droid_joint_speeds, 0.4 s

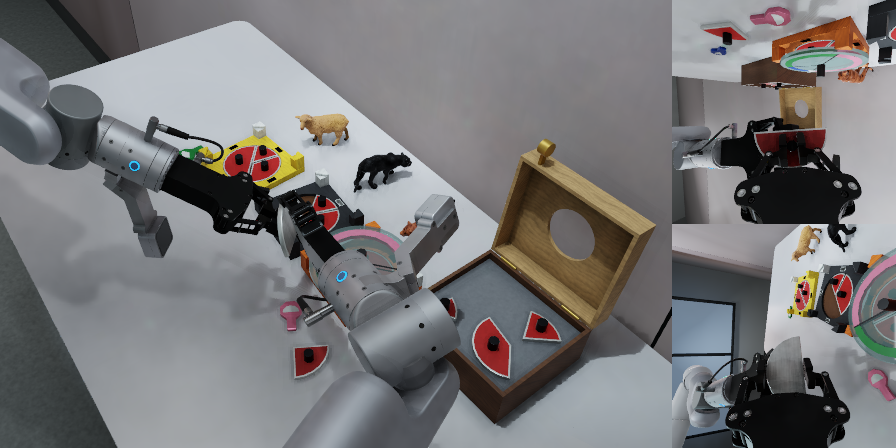R joints 41 35 -43 -76 117 58 4, 495 -32 158, 18 95 -27, 18 -30 -94, 45. L joints -71 49 98 -110 97 -5 -20, 478 -8 144, 62 -67 -41, 70 71 -9, 12. Camera 203 -529 717, 41 58 -70, 82 -57 0

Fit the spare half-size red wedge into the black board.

[0.00, 0.00, 0.00, 0.00, 0.00, 0.00, 0.00, 0.19, 0.00, 0.00, 0.00, 0.00, 0.00, 0.00, 0.00, 1.00]
